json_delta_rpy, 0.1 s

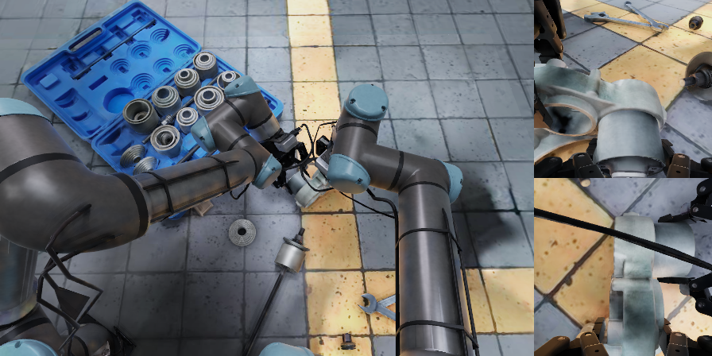R 707 12 70, -1 1 -100, 27 96 1, 57. L 638 79 37, -19 -68 -71, -96 27 0, 64. Camera 322 -9 849, 33 20 -93, 51 -86 0

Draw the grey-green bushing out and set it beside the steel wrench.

{"right": {"position": {"x": 0.0, "y": 0.3, "z": 0.1}, "grip": 0.20}, "left": {"position": {"x": 1.5, "y": 5.6, "z": 0.8}, "grip": 0.27}}
